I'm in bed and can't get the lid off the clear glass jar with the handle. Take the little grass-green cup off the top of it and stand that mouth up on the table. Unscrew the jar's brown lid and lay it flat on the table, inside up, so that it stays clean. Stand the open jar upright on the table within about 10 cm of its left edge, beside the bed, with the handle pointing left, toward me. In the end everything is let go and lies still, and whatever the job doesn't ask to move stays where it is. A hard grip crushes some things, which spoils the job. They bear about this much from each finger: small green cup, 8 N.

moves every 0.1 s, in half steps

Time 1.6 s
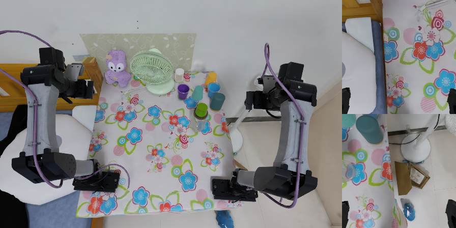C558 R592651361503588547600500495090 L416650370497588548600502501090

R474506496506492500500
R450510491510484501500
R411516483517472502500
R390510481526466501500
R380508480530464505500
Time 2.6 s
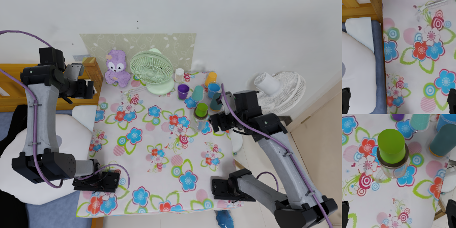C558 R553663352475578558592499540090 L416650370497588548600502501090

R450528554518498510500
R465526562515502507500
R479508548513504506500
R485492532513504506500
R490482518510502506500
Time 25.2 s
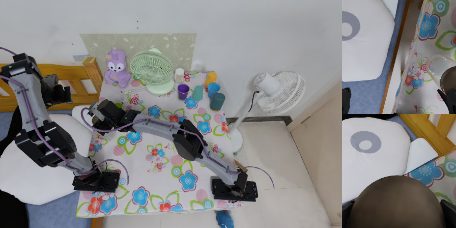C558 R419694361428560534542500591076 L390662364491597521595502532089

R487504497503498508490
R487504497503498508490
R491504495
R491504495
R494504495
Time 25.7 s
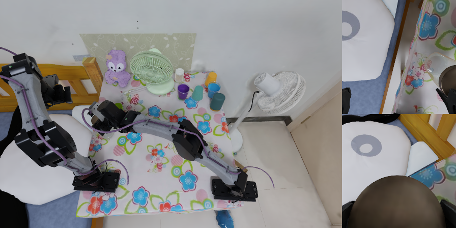C558 R418694362426558534542500591076 L390662364491597521595502532089

R494504495
R494504495
R497504495
R498504496
R500504494
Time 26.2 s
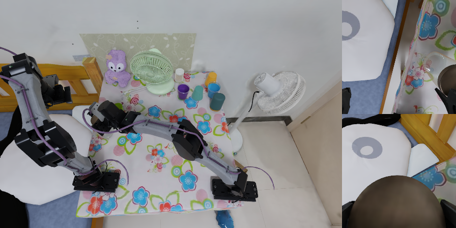C558 R418694362425557534541500591076 L390662364491597521595502532089

R500504494
R501504496
R501504496
R501504496500500497514
R501504496500500497514
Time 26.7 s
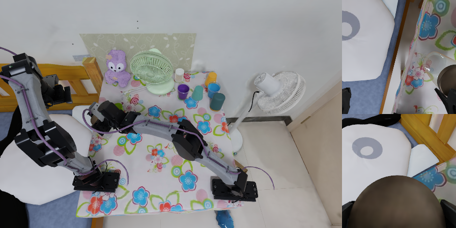C558 R418694361425556534541500591082 L390662364491597521595502532089

R501504496500500497513
hold
R505500507
R505500507
R525484495
R549466484
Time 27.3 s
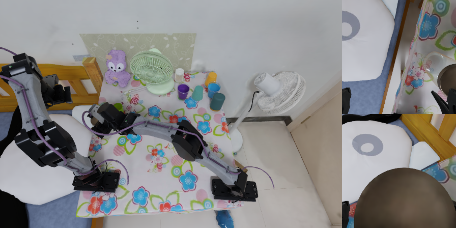C558 R420698359427560533541499591088 L390662364491597521595502532089

R582438470500500503500
R594382465505500518500
R576388474520500547500 L524512497494504500500
R551422484530500572500 L548524497489510498500
R524492497536500584500 L580538493481516497500
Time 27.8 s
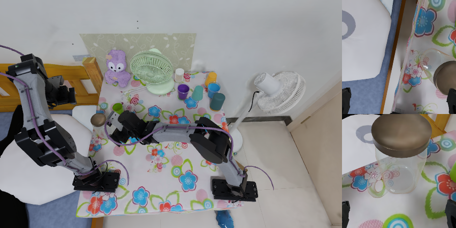C558 R439695351425557534541499591088 L393664364493598518596502528089

R506534505537500588500 L596540488480518496500
R492524512539500592500 L604542484476518497500
R492508512540500594500 L605542480476516497500
R495476509534500577500 L591534478479512500500
R499446507525500559500 L574532477479506500500
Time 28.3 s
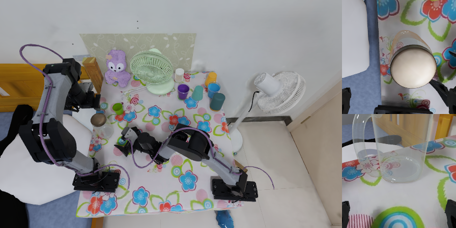C558 R442717349412525540541500591089 L416674364499600505600501509089

R498416509519500545500 L538520480485500502500
R494412510515502534500 L513510485487494502500
R498442509509500524500 L498504485492492503500
R499460507505502515500 L495500485492494503500
R501466508505502512500 L495500485495496503500
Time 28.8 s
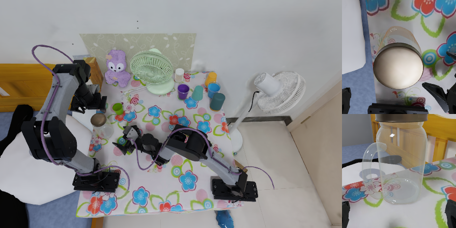C558 R441709350409508541541500591089 L422677364499600501600501507089

R500474506503500508500 L493500486495496503500
R500482506502500507500 L495500488496496502500
R499488504 L496500489
R499492504 L499498492
R499496504 L500498494
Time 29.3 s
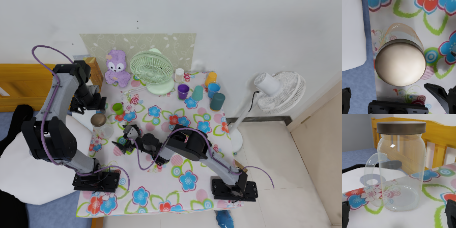C558 R441706350409503541541500591089 L421677363498600499600503509089

R497496503
R499498502
hold
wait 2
L500520500500496500500
L501540498500492500500
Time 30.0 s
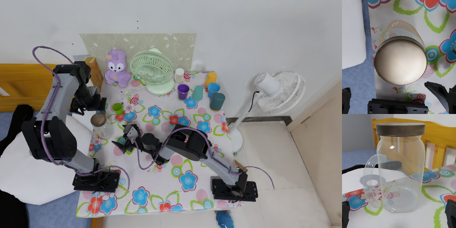C558 R441706350409503540541500591089 L421679361498600496600503509089

L502556501503488500500
L502556513507486501500
L501534520513488501500
L500512524513492501500
L500498524513496501500
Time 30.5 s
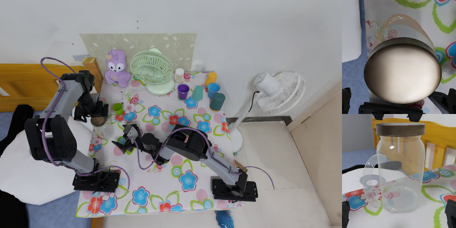C558 R441706350409503541541500591089 L421688360498600493599503516089

L501494520510498501500
L501494514510500501500
L502494513508500499500
L502494510507500501500
L500496506
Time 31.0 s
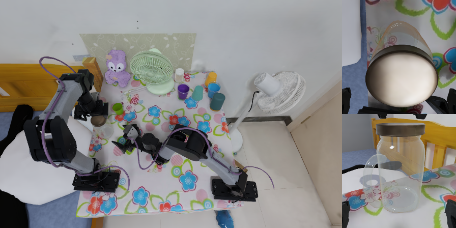C558 R441706350409503541541500591089 L421687361498600497598503517089

L500498503
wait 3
L500506506
L501514508
L502522507
L500530503
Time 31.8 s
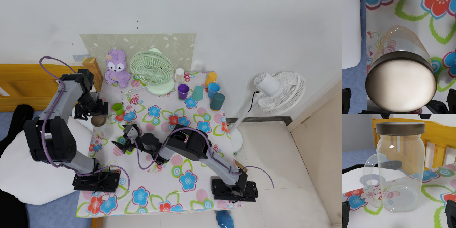C558 R441706350409503541541500591089 L421688363498600499598503518089

L501528498
L503520500
L502512501497502500460
L501512498496502499460
L500512497494502500460
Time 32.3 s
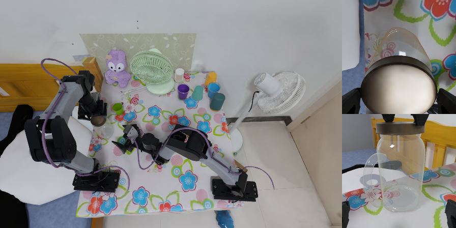C558 R441706350409503541541500591089 L421689363498600500598502518070

L498512496494502500460
L498512496494502500460
L498512496
L498512496494542500490
L498510496496582502490
L498510496496616502490
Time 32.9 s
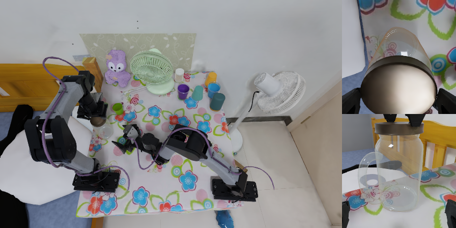C558 R441706350409503541541500591089 L421690363497600500600503498070

L501510498496634502490
L503510497494642500490
L501510496494646500490
R481508507 L500510494494650500490
R461516517 L500510494495652503490
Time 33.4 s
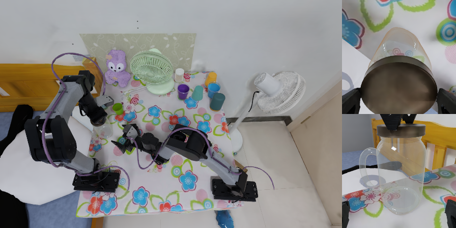C558 R439704351409501541541500591089 L421690362499600503573503432070

R444528525 L498510493495652503490
R500500500500500500500 L500500500500500500490
R500500500500500500500 L500500500500500500490
R508500497 L500498500500478500490
R492478503503500505500 L500498500500492500490
